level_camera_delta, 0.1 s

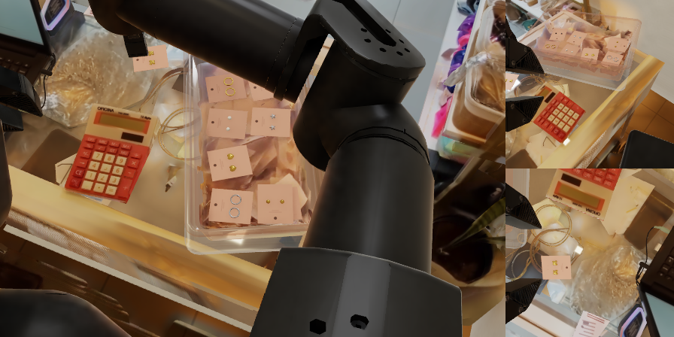R -168 604 513, -7 98 16, -17 -17 97, 60. L -257 497 309, 51 85 16, -80 53 -26, 28. Camera 731, 1 90 43, 100 -1 0

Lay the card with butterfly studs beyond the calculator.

R499489499502499500500 L500500500500500500501
